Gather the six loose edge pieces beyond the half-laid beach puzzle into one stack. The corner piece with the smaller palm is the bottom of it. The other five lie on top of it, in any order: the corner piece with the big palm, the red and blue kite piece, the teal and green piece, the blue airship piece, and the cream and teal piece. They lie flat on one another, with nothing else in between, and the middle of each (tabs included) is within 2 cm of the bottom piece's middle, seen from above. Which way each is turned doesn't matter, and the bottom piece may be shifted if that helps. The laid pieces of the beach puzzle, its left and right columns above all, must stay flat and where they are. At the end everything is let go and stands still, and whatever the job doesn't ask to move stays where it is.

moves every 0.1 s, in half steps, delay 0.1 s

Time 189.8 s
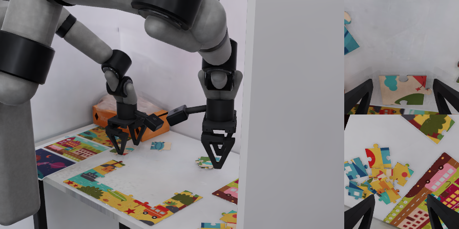C521 R522627503501600500515500599064e496530429 L467659592500600501447501415073e408549572

L501504499
L501504499
L503504500
L504504502
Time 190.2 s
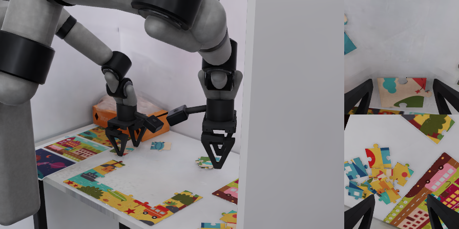C521 R522627503501600500515500599064e496530429 L467661592500600500447500415073e409550572

L504504502
L503504500
L500500500
hold
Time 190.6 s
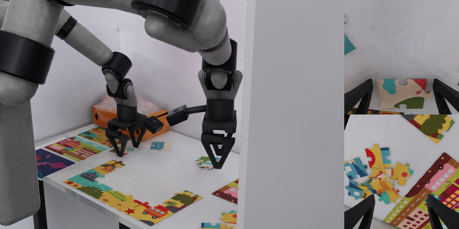C521 R522627503501600500515500599064e496530429 L467661592500600500447500415073e409550572

L500498500
hold
L504500502501500499495
L507502502500500497495
L507502502500500497492
L504504502501500499492
L503504500501500499492
